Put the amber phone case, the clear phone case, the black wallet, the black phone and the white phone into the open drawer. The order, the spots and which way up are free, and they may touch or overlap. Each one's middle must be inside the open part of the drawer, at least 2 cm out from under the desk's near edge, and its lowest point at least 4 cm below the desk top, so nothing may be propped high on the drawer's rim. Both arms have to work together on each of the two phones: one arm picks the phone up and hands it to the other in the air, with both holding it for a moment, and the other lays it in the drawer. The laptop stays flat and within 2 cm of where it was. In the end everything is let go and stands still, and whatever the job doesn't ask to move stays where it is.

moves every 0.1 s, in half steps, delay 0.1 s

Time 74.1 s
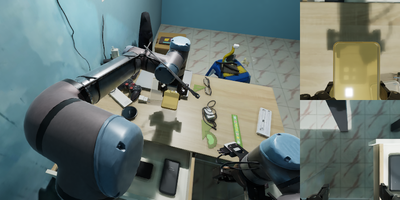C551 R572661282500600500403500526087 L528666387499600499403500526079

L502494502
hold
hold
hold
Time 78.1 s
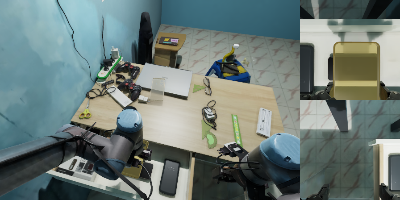C551 R572661282500600500403500526087 L484684312499600499403500526079

L496500493
hold
hold
hold
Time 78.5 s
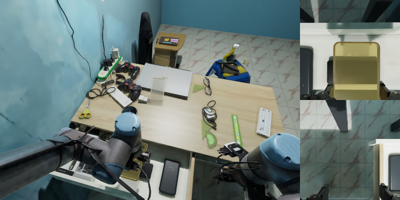C551 R572661282500600500403500526087 L484684311500600500403500526079

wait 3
L500512500
L500524500
L500536500
L500546498
L500550498
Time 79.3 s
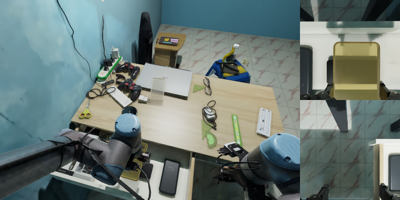C551 R572661282500600500403500526087 L484686311500600500403500526079

L500546498
L500548498
L500548498
L500550498
